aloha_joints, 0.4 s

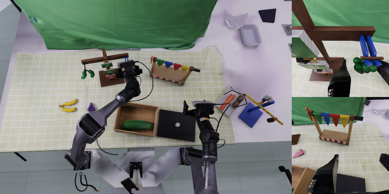R joints -15 45 -27 22 20 -30, 256 -310 194, 82 0 -57, 0 -100 -1, 98. L joints -46 120 -98 61 52 -85, 482 38 156, 79 16 -60, 19 -98 -1, 66. Camera 22 1 1045, 30 -7 -95, -4 -100 6
[-0.806, 2.093, -1.712, 1.057, 0.910, -1.483, 0.67, -0.269, 0.782, -0.476, 0.382, 0.343, -0.525, 0.99]

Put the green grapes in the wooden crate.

[-0.802, 2.092, -1.720, 1.054, 0.902, -1.475, 0.66, -0.269, 0.782, -0.476, 0.382, 0.343, -0.525, 1.00]
